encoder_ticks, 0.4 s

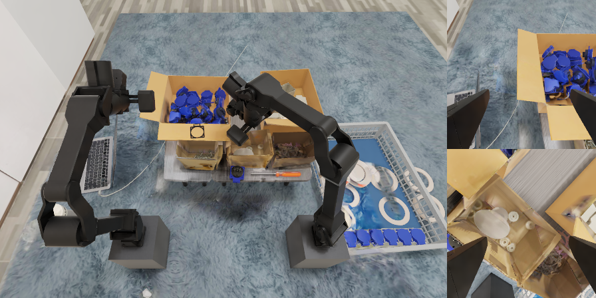R joints 42 109 105 -76 14 -5, 320 -82 166, 29 -7 -96, 68 -69 26, 86. L joints -1 69 74 -44 0 1, 350 306 277, 77 -1 -64, -2 -100 -1, 86. Camera -197 15 822, 55 0 -84, 0 -100 0
2523,3283,3237,1179,2211,1991,86,2041,2837,2889,1542,2051,2055,86

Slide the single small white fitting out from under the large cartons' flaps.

2507,3304,3259,1205,2221,1824,86,2041,2837,2889,1542,2051,2055,86
